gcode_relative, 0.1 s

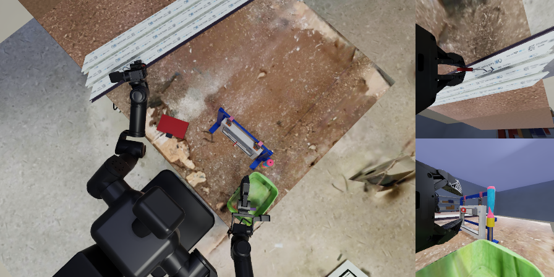R 426 -140 191, 76 64 -1, 0 -1 -100, 72. L 445 656 118, 32 49 -81, 43 69 58, 12. Camera 247 -63 1492, 13 13 -98, 72 -69 0

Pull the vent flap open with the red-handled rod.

T2 G91 G1 X1.1 Y-29.0 Z6.0 A7.0 B0.3 C-4.4 S0.0
